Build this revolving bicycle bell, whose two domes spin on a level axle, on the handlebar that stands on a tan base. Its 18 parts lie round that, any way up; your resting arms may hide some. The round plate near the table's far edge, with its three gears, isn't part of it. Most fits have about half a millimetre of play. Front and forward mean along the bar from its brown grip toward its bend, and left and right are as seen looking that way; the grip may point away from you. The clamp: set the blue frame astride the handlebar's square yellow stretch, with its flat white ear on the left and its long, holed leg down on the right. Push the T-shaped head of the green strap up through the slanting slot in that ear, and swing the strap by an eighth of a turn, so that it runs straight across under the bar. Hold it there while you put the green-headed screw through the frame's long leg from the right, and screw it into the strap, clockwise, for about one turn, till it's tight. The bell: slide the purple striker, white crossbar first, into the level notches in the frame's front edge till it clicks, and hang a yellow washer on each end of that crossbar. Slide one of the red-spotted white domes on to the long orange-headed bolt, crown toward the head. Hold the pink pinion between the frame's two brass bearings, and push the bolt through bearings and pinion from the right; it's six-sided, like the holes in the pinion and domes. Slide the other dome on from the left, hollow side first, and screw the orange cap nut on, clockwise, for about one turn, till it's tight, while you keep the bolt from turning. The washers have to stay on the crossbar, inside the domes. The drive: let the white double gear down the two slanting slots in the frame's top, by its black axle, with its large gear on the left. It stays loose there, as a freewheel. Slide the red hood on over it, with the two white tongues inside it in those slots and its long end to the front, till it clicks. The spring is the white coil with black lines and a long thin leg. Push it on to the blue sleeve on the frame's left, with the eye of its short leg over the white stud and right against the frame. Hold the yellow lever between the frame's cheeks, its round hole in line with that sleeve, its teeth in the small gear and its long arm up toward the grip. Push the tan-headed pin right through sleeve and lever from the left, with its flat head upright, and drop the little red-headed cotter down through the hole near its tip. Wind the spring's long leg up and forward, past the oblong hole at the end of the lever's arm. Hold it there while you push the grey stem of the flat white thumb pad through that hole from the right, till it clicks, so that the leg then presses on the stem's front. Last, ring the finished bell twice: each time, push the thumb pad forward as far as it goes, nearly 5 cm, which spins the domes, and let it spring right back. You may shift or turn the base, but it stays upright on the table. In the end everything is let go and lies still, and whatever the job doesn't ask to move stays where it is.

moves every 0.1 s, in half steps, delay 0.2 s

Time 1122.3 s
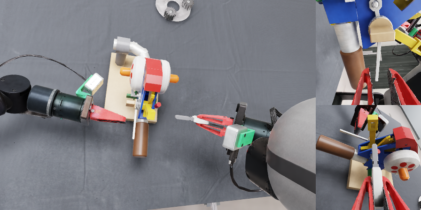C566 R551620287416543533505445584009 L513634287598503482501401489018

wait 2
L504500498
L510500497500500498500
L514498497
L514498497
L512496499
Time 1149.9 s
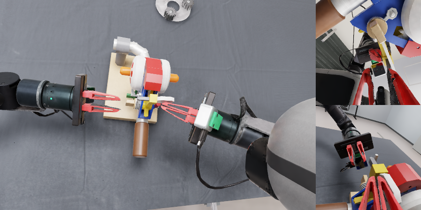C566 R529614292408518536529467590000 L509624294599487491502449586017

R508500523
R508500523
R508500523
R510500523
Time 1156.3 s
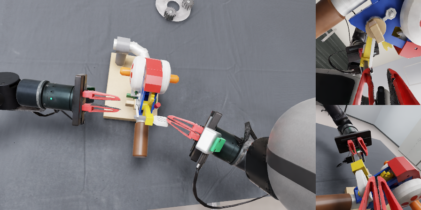C566 R533616286412513546537456582000 L509624294599487491502449586017

R481532462480486499500
R481532462480488499500
R483534463480488499500
R483534465480488497500
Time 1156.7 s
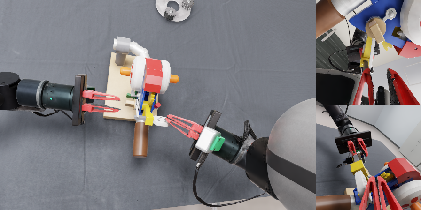C566 R532616286412513545536456583000 L509624294599487491502449586017

R485536465480488497500
R484538467480488497500
R484538469480490497500
R484538467480490497500
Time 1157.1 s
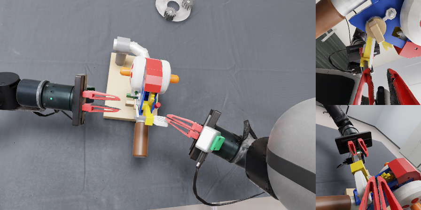C566 R532616286411512544535456583000 L509624294599487491502449586017

R484538467480490497500
R484538467480490497500
R484538467480492497500
R484538467480492497500
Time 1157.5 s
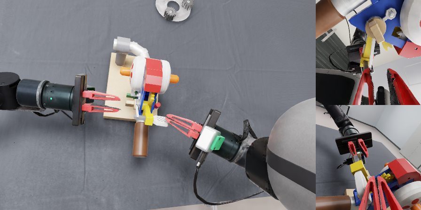C566 R532616286411512544535456583000 L509624294599487491502449586017

R484538467478492496500
R484538467478490496500
R484538467480490495500
R485536463480490497500
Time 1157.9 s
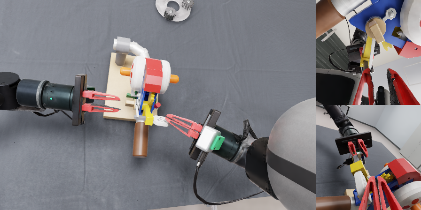C566 R532617287411512544536456583000 L509624294599487490502449586017

R485534461478490496500
R485534461478490496500
R485534461480490497500
R485534461480490497500
R485534461478490496500
R500500500500500500500
hold
R495500488
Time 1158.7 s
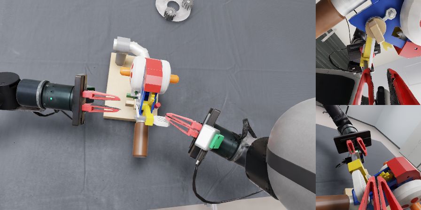C566 R533618289413513547537456582000 L509624294599487490502449586017

R484492469496490506500
R482490469496490506500
R482490469494488506500
R480490466494488506500
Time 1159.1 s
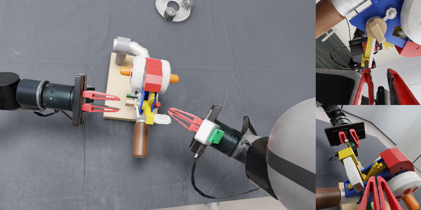C566 R535619291414515550539454580000 L509624294599487490502449586017

R486494475496492504500
R490494479498494504500
R491496483498494504500
R493496487
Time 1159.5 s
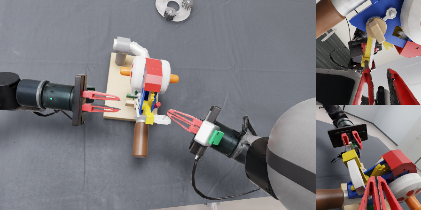C566 R534619290413514547537455581000 L509624294599487490502449586017

R495498492
R495498492
R494498494
R505496492
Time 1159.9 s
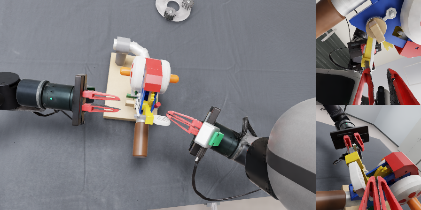C566 R533618289413514546536455582000 L509624294599487490502449586017

R513496491
R521498494
R528504502
R522514496494502498500
R515522489492500495500
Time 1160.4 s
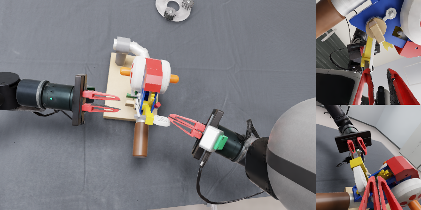C566 R534616286411512543535457583000 L509624294599487490502449586017

R514520497494502496500
R514516499496502496500
R512518497496502496500
R512516501
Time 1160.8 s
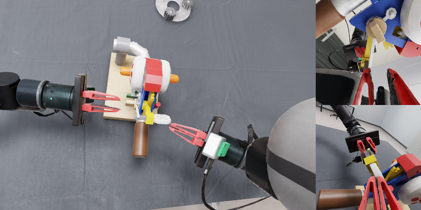C566 R535619281409515539531462587000 L509624294599487490502449586017

R512516501496504496500
R512516499496502496500
R510516501496502496500
R512514507
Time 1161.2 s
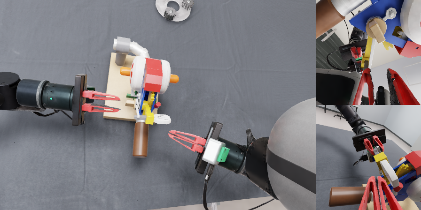C566 R534620277408516536529466590000 L509624294599487490502449586017

R507510515502506496500
R501508520504506496500
R496508522504506496500
R496508524504506496500
